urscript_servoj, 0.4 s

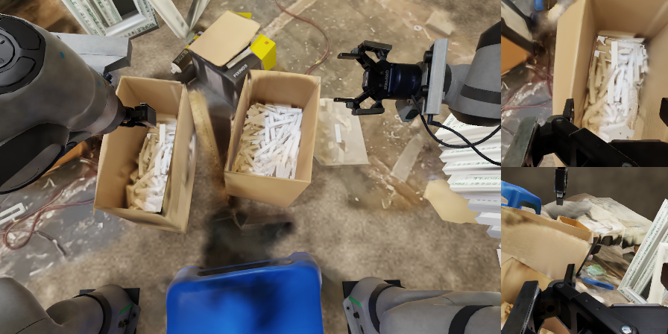R joints 7 0 -20 -133 85 83 22, 491 -214 399, 7 100 2, 90 -8 42, 88. L joints -46 -36 12 -137 25 111 136, 394 228 397, 31 14 -94, 4 -99 -13, 87. Camera 127 -17 907, 31 -2 -95, -3 -100 1
servoj([0.1210, -0.0029, -0.3461, -2.3249, 1.4792, 1.4544, 0.3821]) # right
rq_move(1) # right
servoj([-0.7946, -0.6209, 0.2075, -2.3974, 0.4407, 1.9336, 2.3780]) # left
rq_move(2) # left

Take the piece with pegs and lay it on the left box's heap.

rq_move(0) # right
servoj([-0.7952, -0.6693, 0.1992, -2.4129, 0.4040, 1.8981, 2.4120]) # left
rq_move(1) # left
